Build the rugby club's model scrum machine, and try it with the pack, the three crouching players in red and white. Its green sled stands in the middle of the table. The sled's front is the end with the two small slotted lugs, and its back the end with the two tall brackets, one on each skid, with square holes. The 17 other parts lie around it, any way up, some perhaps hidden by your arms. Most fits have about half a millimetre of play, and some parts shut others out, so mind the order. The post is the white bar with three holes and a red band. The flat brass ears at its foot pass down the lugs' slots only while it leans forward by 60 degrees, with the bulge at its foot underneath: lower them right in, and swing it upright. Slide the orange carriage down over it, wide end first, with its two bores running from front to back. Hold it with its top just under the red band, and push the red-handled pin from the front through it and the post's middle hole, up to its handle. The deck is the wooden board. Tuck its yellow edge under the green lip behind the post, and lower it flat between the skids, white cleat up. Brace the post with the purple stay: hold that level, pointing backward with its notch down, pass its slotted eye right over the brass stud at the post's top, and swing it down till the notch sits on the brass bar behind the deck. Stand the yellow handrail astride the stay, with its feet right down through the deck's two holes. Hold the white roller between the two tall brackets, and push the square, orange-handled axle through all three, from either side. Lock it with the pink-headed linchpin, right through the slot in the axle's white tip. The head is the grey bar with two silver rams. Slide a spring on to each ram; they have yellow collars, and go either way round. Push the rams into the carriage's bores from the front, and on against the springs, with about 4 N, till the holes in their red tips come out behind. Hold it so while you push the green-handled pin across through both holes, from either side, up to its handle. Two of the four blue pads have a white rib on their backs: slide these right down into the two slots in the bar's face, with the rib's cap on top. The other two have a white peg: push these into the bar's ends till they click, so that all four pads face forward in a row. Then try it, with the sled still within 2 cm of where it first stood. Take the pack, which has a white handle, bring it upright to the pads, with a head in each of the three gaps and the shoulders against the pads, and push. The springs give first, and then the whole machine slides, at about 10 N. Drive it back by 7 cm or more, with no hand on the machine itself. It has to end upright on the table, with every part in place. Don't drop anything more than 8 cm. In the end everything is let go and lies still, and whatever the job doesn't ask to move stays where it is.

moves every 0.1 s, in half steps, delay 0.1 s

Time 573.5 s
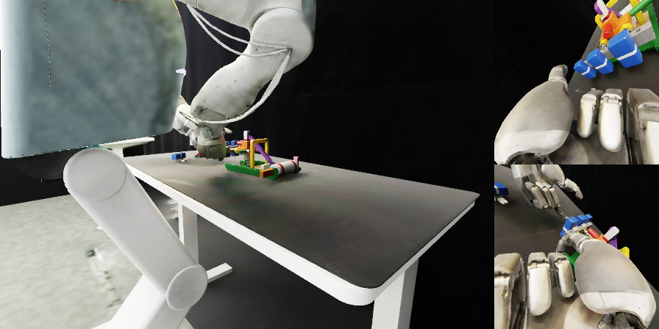C511 R475529478498510599529405511000e515462374 L479528514591499459503600503074e378445515

R504474493 L487494503508504500500
R503486496 L491496502
R504484499501496494500 L487496503510504500500
R507476497500492490500 L479494504518508502500
R507474497500490488500 L476494507520510502500
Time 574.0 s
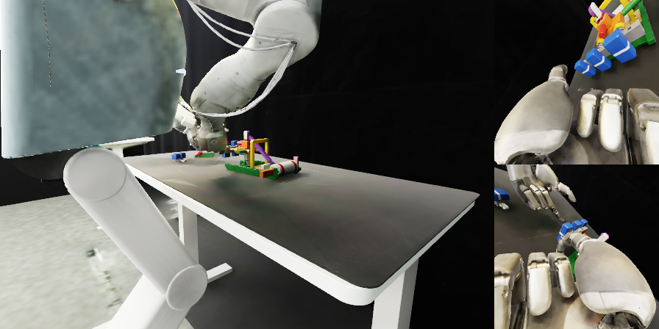C511 R476522476495510599525404511000e516459371 L474526515589504454502599514074e375443515

R502482498502492492500e502496488 L485496505512506500500
R504488499502490488500e502498488 L483496505514506501500
R505488497502488482500 L476496505520510502500
R507484497502486482500 L474496507522510503500
R509484498502486482500 L474498505522510501500
